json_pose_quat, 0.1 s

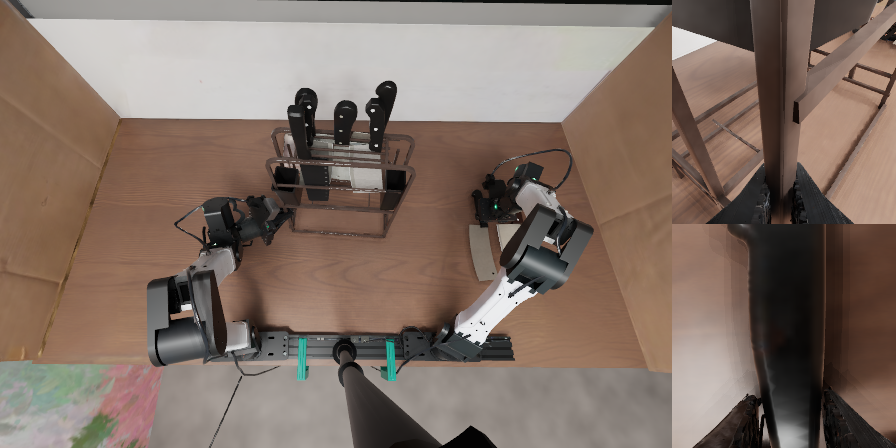R 383 -436 18, 19 2 -98, 0 -100 -2, 27. L 334 157 141, 52 -81 -26, -84 -54 0, 11. Camera -8 39 895, 38 -1 -93, 0 -100 1
{"right": {"position": [0.383, -0.436, 0.018], "rotation": [0.009, -0.995, -0.001, -0.096], "gripper": 0.027}, "left": {"position": [0.334, 0.157, 0.141], "rotation": [0.290, 0.697, -0.382, 0.533], "gripper": 0.011}}

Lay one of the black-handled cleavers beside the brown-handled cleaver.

{"right": {"position": [0.374, -0.435, 0.010], "rotation": [0.006, -0.997, -0.005, -0.077], "gripper": 0.000}, "left": {"position": [0.333, 0.156, 0.137], "rotation": [0.296, 0.699, -0.379, 0.529], "gripper": 0.000}}
